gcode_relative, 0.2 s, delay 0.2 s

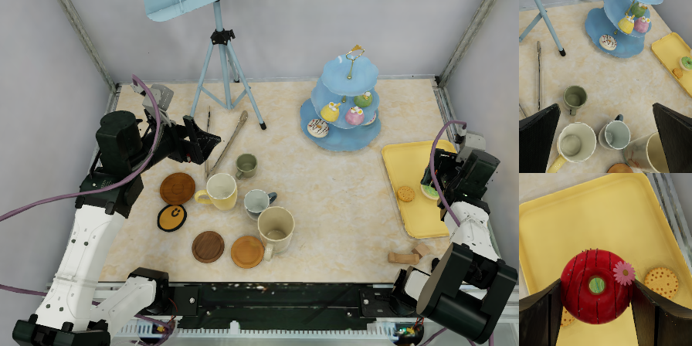R 316 -436 107, 82 -20 -53, -26 -97 -3, 58. L 290 165 325, 75 -62 -25, -52 -77 37, 89. Camera -160 12 950, 49 4 -87, 1 -100 -4

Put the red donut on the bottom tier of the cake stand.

T1 G91 G1 X22.2 Y18.6 Z1.9 A0.1 B-0.8 C7.8 S53.5
